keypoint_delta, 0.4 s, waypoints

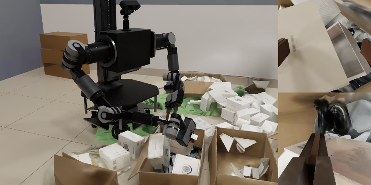R 318 788 1313, 44 76 47, -46 64 -61, 0. L 197 682 1425, -24 67 -70, -43 57 70, 74. Base. Camera 947, 0 34 94, 100 0 0

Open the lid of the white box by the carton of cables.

R500500500500500501500500501 L522485489511510506491494497 B500500500
